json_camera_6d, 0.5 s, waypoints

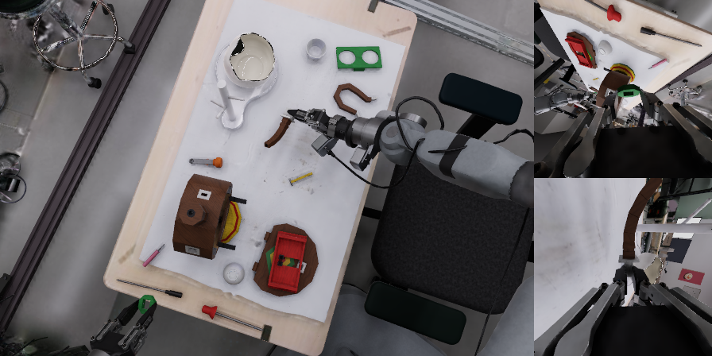R 63 -165 1001, -77 -34 55, -46 -30 -83, 12. L -252 263 809, 35 -52 78, -92 -1 40, 37. Camera 1037, 1 -13 -99
{"right": {"position": [0.063, -0.165, 1.001], "rotation": [-0.449, 0.890, -0.075, -0.461, -0.302, -0.834], "gripper": 0.012}, "left": {"position": [-0.252, 0.263, 0.809], "rotation": [0.196, 0.856, 0.478, -0.918, -0.011, 0.397], "gripper": 0.037}}

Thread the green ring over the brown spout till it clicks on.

{"right": {"position": [0.059, -0.148, 1.003], "rotation": [-0.433, 0.897, -0.091, -0.436, -0.297, -0.850], "gripper": 0.000}, "left": {"position": [-0.238, 0.283, 0.831], "rotation": [0.179, 0.883, 0.433, -0.918, -0.008, 0.396], "gripper": 0.000}}
